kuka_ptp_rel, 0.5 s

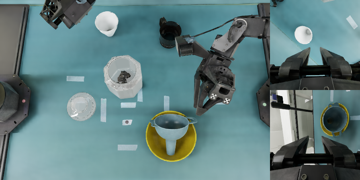R joints -23 -11 35 56 72 -33, -47 -145 202, -71 34 -62, 66 -1 -75, 33. L joints 41 -4 19 -8 64 90, 232 177 174, 5 -23 -97, -70 69 -20, 25. Camera -168 -15 779, 28 5 -96, 2 -100 -4

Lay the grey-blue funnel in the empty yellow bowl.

R: PTP_REL {A1 0.13, A2 -0.08, A3 0.09, A4 0.05, A5 -0.14, A6 0.05}
R: GRIP(33.6)
L: GRIP(25.8)
